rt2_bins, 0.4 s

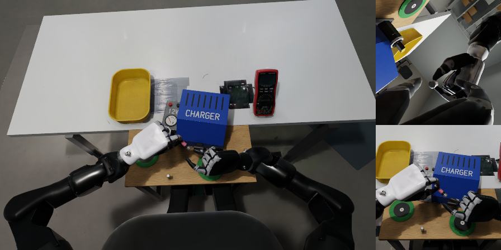R 352 2 178, 44 89 -14, -67 43 61, 48, tips -5 80 170, -6 148 178, -16 96 119, -34 97 119, -51 98 109. L 396 36 191, 33 -75 -58, 25 -52 82, 11, tips -13 99 168, -14 139 175, 1 103 121, 22 107 121, 38 109 117. Camera 154 -11 853, 40 3 -91, -2 -100 -5

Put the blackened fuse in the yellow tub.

0 124 121 116 107 129 103 109 128 128 128 128 128 128 128 128 128 128 128 128 128 128 128 164 152 115 131 142 167 255 128 128 128 128 128 128 128 128 128 128 128 128 128 128 128
